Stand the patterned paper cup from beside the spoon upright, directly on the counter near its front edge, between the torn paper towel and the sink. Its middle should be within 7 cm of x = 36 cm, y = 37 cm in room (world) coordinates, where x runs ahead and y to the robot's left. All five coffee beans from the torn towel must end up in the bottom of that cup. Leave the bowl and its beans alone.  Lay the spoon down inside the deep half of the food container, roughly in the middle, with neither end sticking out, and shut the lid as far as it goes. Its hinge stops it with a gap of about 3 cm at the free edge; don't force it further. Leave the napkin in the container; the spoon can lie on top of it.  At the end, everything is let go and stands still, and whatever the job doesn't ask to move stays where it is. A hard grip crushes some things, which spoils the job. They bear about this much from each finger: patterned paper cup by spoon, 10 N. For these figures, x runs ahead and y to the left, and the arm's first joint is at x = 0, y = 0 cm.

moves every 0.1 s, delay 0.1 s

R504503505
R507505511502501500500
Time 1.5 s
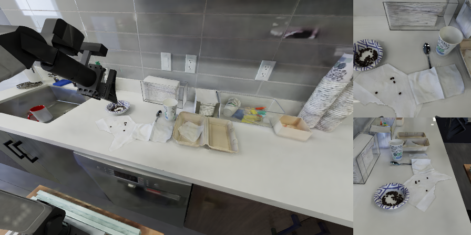C537 R437565356523570568595498470074

R514511522503502499500
R521519532504503499500
R531534542503504499500
R538548551502505499500
R543556554503506499500
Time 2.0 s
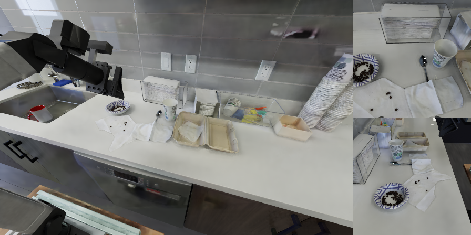C537 R444565364527563573594498466074

R545555553505505498500
R547551547507506497500
R547549544509505496500
R546550538509505495500
R545553534509505495500
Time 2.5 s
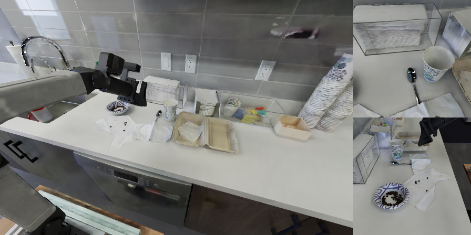C537 R459581379535557574591498458074

R544555528508505495500
R543555523508504495500
R538551516507504495500
R532546511506503496500
R523538508504502496500
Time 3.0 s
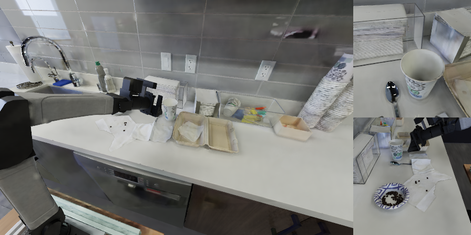C537 R478598389546545577586498450074

R516532506503500497500
R508527503
R503526500
R500528498496499501500
R499531497494499502500
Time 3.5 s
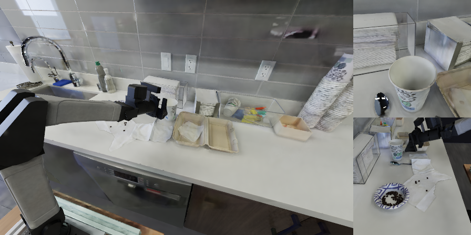C537 R483599391549536579585499448074

R498534496493499503500
R498534496493499503500
R498532496493499503500
R498522496495499502500
R500508498
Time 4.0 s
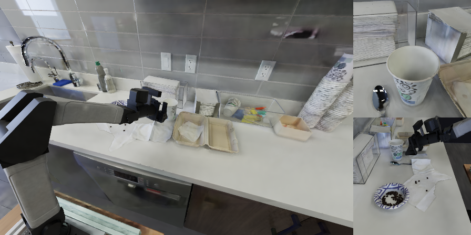C537 R483607391548540578585498448074

hold
R501497500
R500497500
R500497500
R500497500
R500497500
R500497500
R500497500
R500497500
R500497500
R503500504
R505503507500502500500
R511508514500503500500
R516513521500505500500
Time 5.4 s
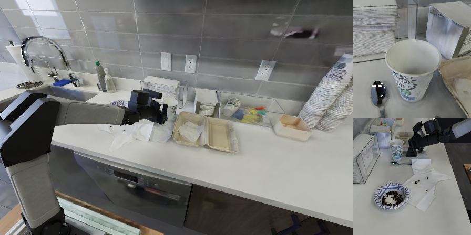C537 R483609391548542578586498449074

R517515524500505500500
R518514522500505500500
R517508520501505499500
R516504519502505499500
R512502514502504500500
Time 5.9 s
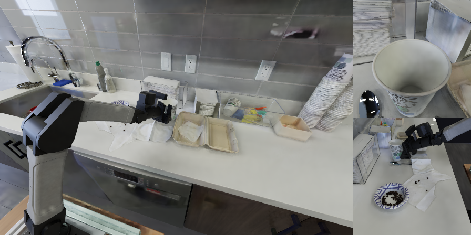C537 R489614399549543576585497447074

R510503512501504500500
R509504510501504500500
R509506510501503500500
R508507509500503501500
R508507509500503501500
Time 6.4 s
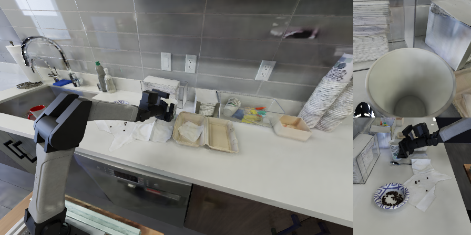C537 R491614402550541576585497447074

R507506510500503501500
R507507509500503501500
R505508506499503502500
R503509503499503502500
R502509502499503502500
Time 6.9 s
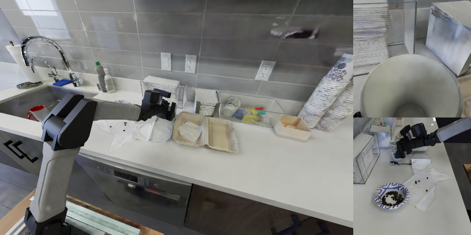C537 R493614405550540577584497447074

R502508501499503502500
R502508501499503502500
R502508501499503502500
R502508501499503502500
R501505500
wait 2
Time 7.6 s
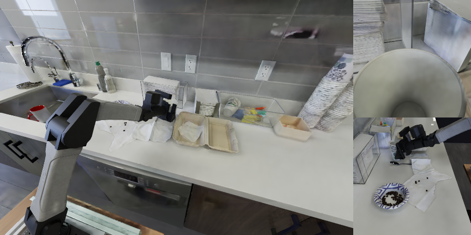C537 R494617405551542575583497445074

R500498501
R500498501
hold
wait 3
R500499500500499499495
R500499500500499499495
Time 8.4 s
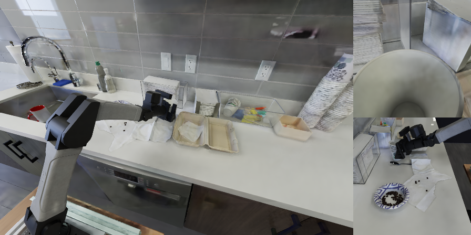C537 R494617405552542575583498444072

R500500500500499499492
R499500500500499500495
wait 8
R499494500
R499490500
R499476498
R498462497
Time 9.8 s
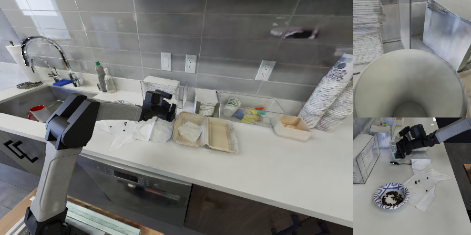C537 R494617405552542574583498444065

R496450495
R494438493
R494438492503500498500
R495443493504500497500
R496458494503500498500
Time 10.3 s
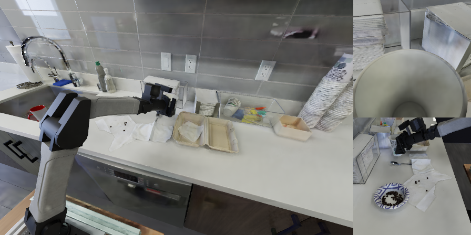C537 R494607404551544574583498444065

R497472495
R497480496
R497480496
R498477498503500498500
R498476498503500498500
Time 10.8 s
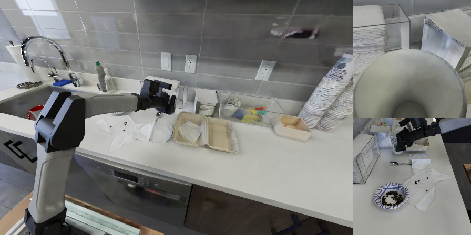C537 R493604403551545573583497444065

R499476498503500498500
R499478499503500498500
R500484501503500498500
R500494501
R500504500
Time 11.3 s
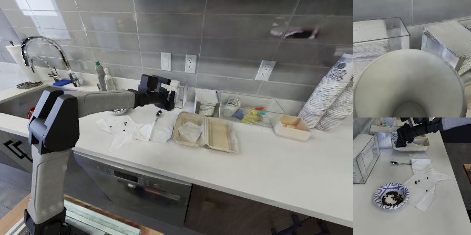C537 R493597403552541575583498444065

R500507501
R500507501
R500507501
R500507501
R500507501
R500507501
R500507501
R500506501
R494506502499499500500
R489506504499498500500
R474505509499494500500
R460504512499491500500
R444502513499488500500
